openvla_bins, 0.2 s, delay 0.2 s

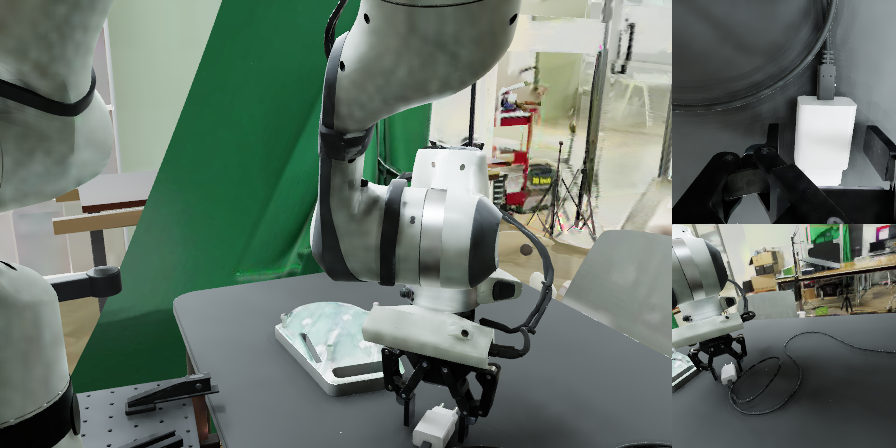R 124 250 735, 0 96 27, -89 -13 44, 65. Camera 457, 0 -96 -27

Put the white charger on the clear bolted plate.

128 128 129 128 128 128 62
